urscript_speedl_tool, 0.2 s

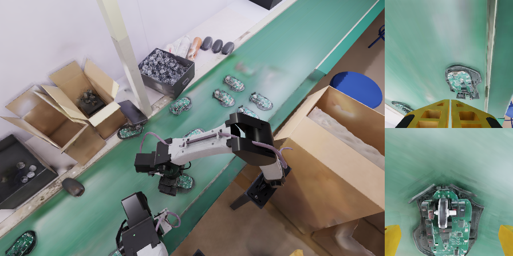R -68 776 200, 3 100 0, 26 -1 97, 87. L -174 706 -13, -39 91 -11, 55 14 -83, 0. Camera 811, 0 88 47, 100 0 0

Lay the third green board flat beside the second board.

speedl(in_tool([-0.003, -0.003, 0.042, 0.00, 0.00, 0.00]), a=5) # right
rq_move(17) # right
speedl(in_tool([0.000, 0.000, 0.000, 0.00, 0.00, 0.00]), a=5) # left
rq_move(255) # left
